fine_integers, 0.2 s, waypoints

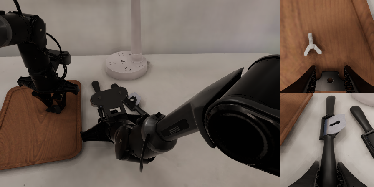R 432 55 12, 79 31 -53, 37 -93 -1, 22. L 494 212 20, 12 -3 -99, -23 -97 0, 33. Camera -5 -20 468, 77 -1 -64, -1 -100 0
43209,5543,1201,-25542,-4794,-14064,2154,49431,21179,1970,31004,-3639,1980,3314

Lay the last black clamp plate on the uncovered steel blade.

43193,5527,1188,-25546,-4819,-14062,1824,49442,21274,1639,30982,-3777,1970,2758
